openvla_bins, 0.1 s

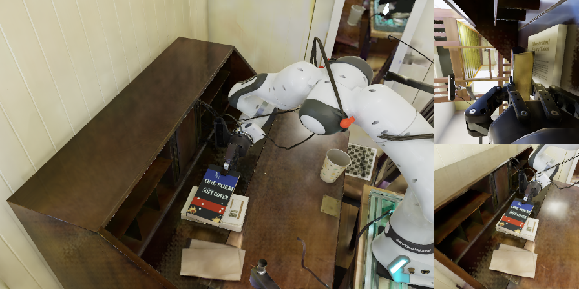R 24 103 1101, -37 71 -60, 4 66 75, 30. Camera 901, 0 -74 -67

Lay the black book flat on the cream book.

128 128 128 128 128 128 1
